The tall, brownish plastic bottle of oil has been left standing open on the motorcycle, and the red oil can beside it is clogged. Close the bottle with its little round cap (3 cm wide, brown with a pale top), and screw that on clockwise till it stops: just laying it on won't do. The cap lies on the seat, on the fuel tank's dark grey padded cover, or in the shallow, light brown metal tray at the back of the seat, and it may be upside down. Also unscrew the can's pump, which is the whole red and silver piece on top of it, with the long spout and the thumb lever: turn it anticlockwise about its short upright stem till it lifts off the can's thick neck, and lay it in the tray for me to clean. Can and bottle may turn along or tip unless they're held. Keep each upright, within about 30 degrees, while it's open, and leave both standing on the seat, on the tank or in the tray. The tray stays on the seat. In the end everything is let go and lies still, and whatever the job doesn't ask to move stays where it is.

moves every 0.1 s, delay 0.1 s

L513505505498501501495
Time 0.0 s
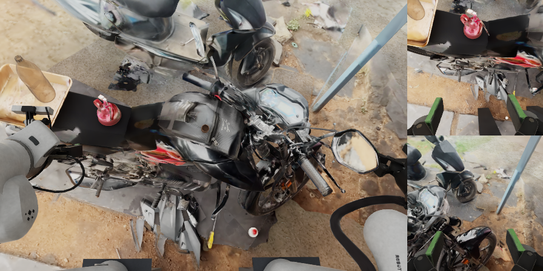C567 R627676323501551586600497501091e577649163 L409681320499588547600500502091e429636171

L525509510496503501495
L538513515495504502490
L546516519494504501494
L549516522494504501495
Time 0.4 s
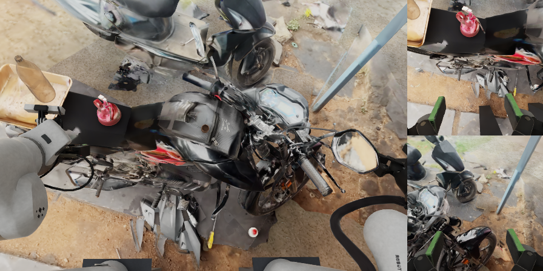C567 R627676323501551586600497501091e577649163 L414684321498590545600503499083e429635173

L537511519495503500500
L537509520495503500495
L538508521495503500495
L544509523495503500495
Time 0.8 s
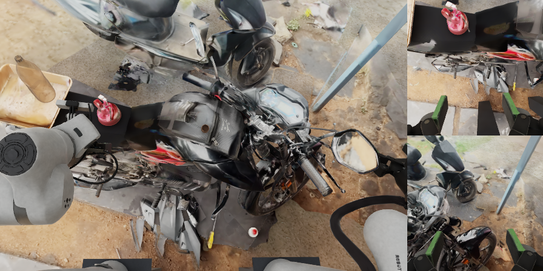C567 R627676323501551586600497501091e577649163 L426689324497592539600505494078e427629179

L537507520495503500500
L539508521495503500495
L541509522495503499495
L546510524494503499495
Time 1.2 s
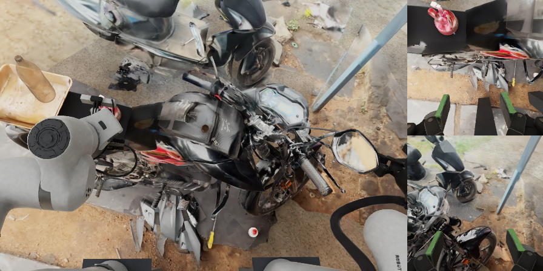C567 R627676323501551586600497501091e577649163 L436693328496594535599507490073e427623186

L539508520495503499500
L540509521495503499495
L542509522495503499495
L546511523494503500500
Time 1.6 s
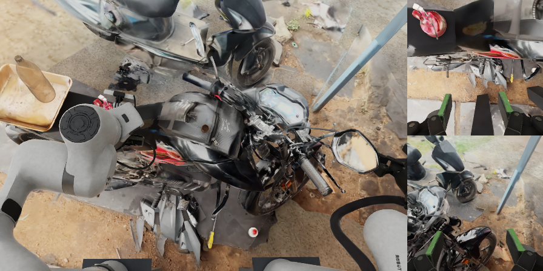C567 R627676323501551586600497501091e577649163 L446696332496595530599509486068e428618196

L539508520495503499500
L541510521495503499495
L542511522494503500495
L547512522494503500495
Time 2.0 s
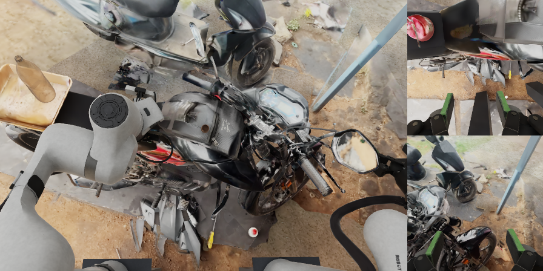C567 R627676323501551586600497501091e577649163 L457700336495597526598509482063e429614206

L539509519495502500500
L539510520494503501495
L539510521494503501495
L542511522493503502495
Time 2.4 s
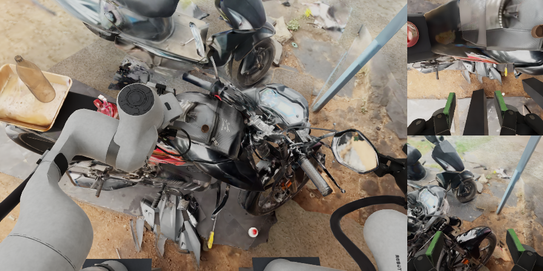C567 R627676323501551586600497501091e577649163 L468704340496598521597508478057e431612217

L534509518494502503500
L535509519494503504495
L536510520494503504495
L540511521493504504495
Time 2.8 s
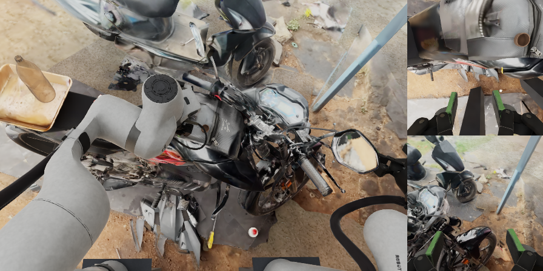C567 R627676323501551586600497501091e577649163 L479708344496599516596508474052e433611229

L533509518494503503500
L535510520494503503500
L533510520494503504500
L533509519495503504500
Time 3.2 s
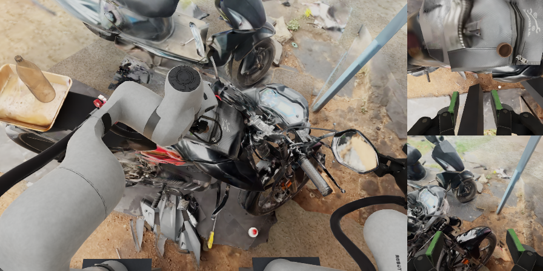C567 R627676323501551586600497501091e577649163 L490712348495599511595508470050e435611241

L532508518495502504500
L524505515496501503500
L519504514497501503500
L515502512498501503500
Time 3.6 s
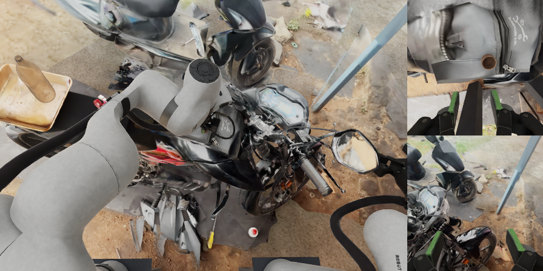C567 R627676323501551586600497501091e577649163 L498715351494600507594508467050e437614252

L513501511498501503500
L512500509499501503500
L511500508499501503500
L510500508499501503500
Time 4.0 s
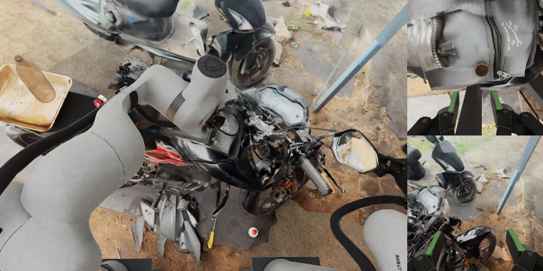C567 R627676323501551586600497501091e577649163 L502716353493600505594508466050e438616258

L509500508499500503500
L509500508499500503500
L506499507499500503500
L504498506
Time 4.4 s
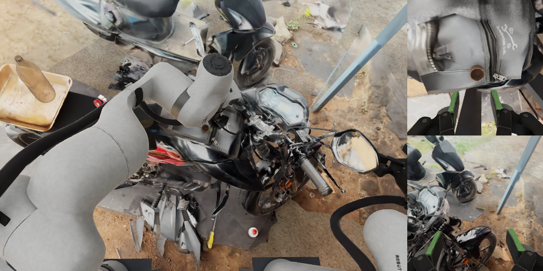C567 R627676323501551586600497501091e577649163 L505717354493600503593508465050e439617260

L502497505
L501497505
L500497504
L500497504
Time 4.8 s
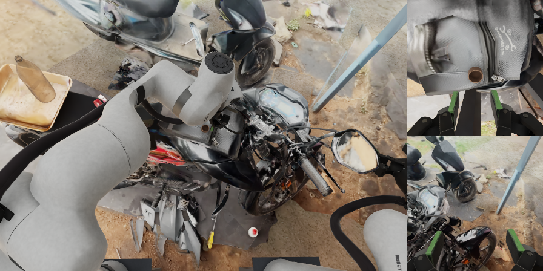C567 R627676323501551586600497501091e577649163 L505717354493600503593508464050e439617262

L501497503
L501499503
L501500502
hold
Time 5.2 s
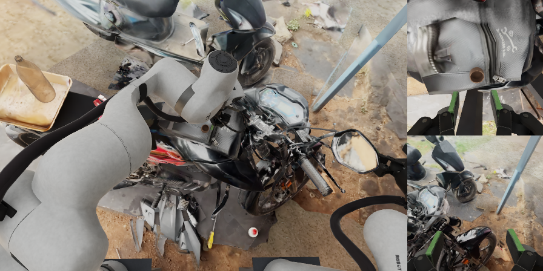C567 R627676323501551586600497501091e577649163 L506716355490599503593510465050e440618263

hold
hold
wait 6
L501509501503500500500
L502519503505500499500
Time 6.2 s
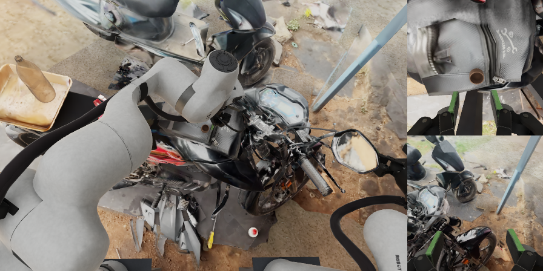C567 R627676323501551586600497501091e577649163 L506717356490599503593510465050e440618263

L503527504506500499500
L504534504506501498500
L502533504505501498500
L500530504504500498500
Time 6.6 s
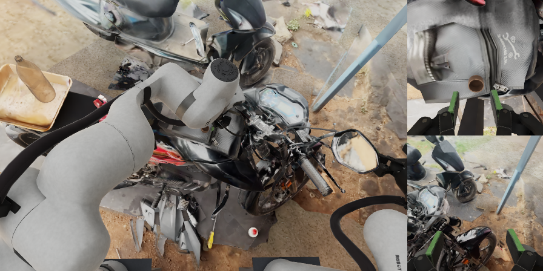C567 R627676323501551586600497501091e577649163 L507722357490599508593512465050e440619264

L499524503503500498493
L498519503502500499493
L498513503502500499494
L498510503
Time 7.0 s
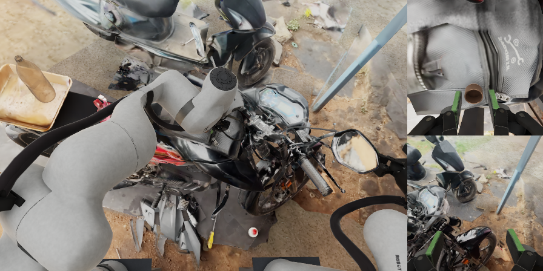C567 R627676323501551586600497501091e577649163 L507729357490599509593512465043e440620266

L499507503
L499506502
L499506502
L499505502
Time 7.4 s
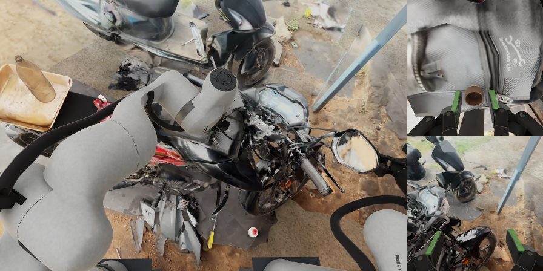C567 R627676323501551586600497501091e577649163 L507729357490599509593512465043e440620267

L498505501501500499460
L498503500501500499460
L499501500500500499460
L499499499500500500472
